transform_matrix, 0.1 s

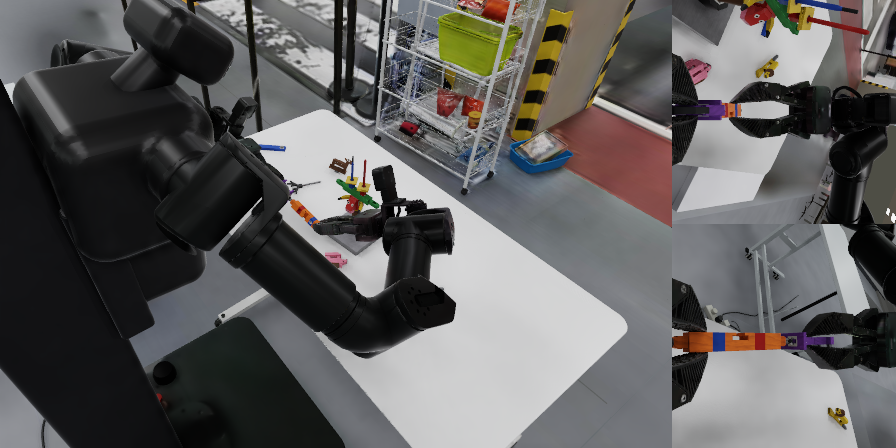R 318 -10 131, -42 82 -39, 89 29 -36, 16. L 293 114 169, 18 -93 -32, -89 -29 35, 7. Camera -163 -689 924, 45 57 -69, 79 -61 1
right matrix: 0.178 0.890 -0.419 0.318 0.500 0.285 0.818 -0.010 0.848 -0.355 -0.394 0.131; gripper: 0.016
left matrix: 0.415 -0.893 0.177 0.293 -0.224 -0.288 -0.931 0.114 0.882 0.346 -0.320 0.169; gripper: 0.007

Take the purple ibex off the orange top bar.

right matrix: 0.178 0.891 -0.418 0.319 0.502 0.283 0.817 -0.010 0.846 -0.355 -0.397 0.131; gripper: 0.000
left matrix: 0.416 -0.892 0.176 0.293 -0.227 -0.289 -0.930 0.117 0.881 0.347 -0.323 0.168; gripper: 0.000
